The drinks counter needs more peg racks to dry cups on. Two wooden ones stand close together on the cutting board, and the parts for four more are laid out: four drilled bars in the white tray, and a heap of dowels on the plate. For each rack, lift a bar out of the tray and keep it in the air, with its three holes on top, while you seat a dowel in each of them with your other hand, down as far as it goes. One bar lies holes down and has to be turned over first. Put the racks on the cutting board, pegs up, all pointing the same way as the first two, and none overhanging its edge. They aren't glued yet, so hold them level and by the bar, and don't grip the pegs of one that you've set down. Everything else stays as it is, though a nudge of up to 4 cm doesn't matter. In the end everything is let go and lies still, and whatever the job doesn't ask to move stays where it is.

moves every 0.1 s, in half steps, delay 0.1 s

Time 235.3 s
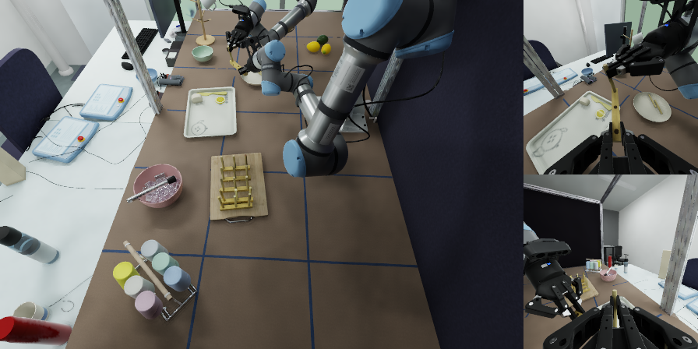C556 R462677545455526415412500547008 L479694531455566560580500560018

R499506498
R499504498
hold
hold
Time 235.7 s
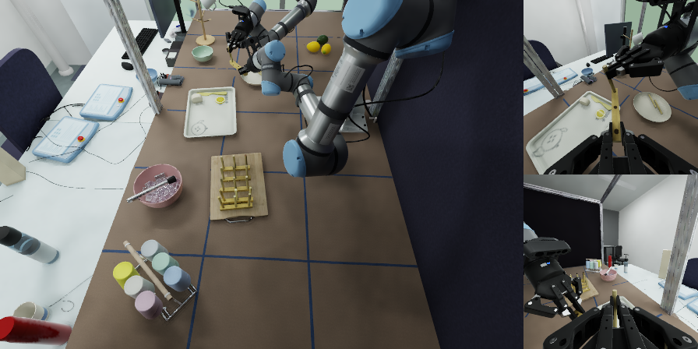C556 R462677545455526415412500547008 L479694531455566560580500560018

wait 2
R501500502496500501492
R505498506491500504492
R505498510484500506492
R508498515478500510492
R508498517474500511492
R509500519471500512492
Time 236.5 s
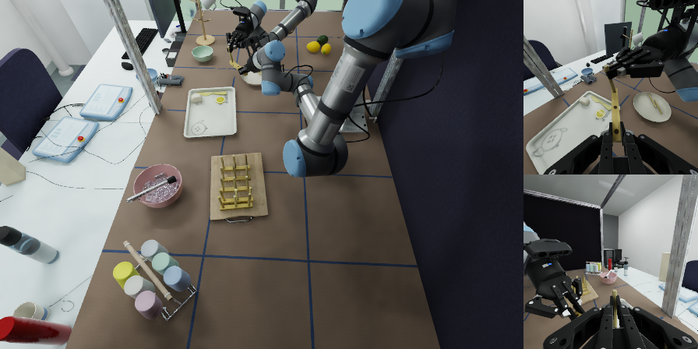C556 R462677546454520413412500547008 L479694531455566560580500560018

R509500519471500512492
R507502519471500512492
R508502517474500511492
R506504516476500510492
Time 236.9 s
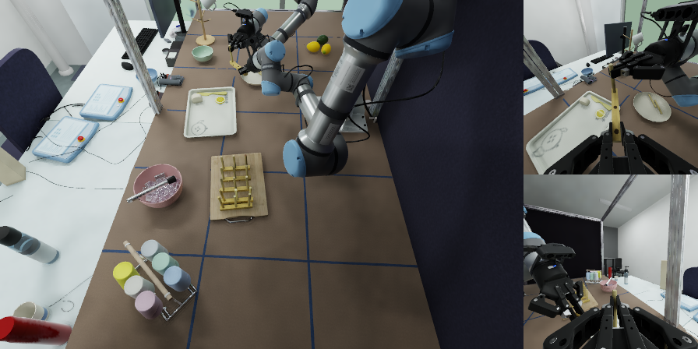C556 R463677548453507412412501547008 L479694531455566560580500560018

R505504512483500508492
R504504507488500505492
R503504505493500502492
R501502502
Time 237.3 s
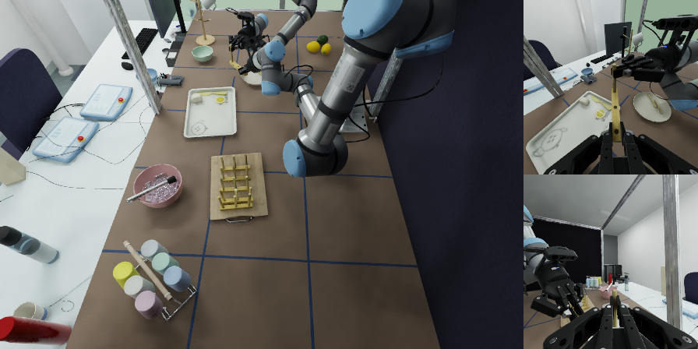C556 R464678549453498412412502547008 L479694531455566560580500560018

hold
hold
hold
hold
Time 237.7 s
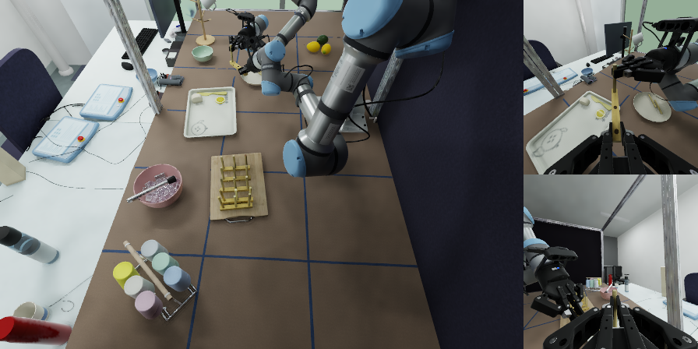C556 R464678549453497412412502547008 L479694531455566560580500560018

hold
R500500500500500500514
R500500500500500500508
R500500500500500500508
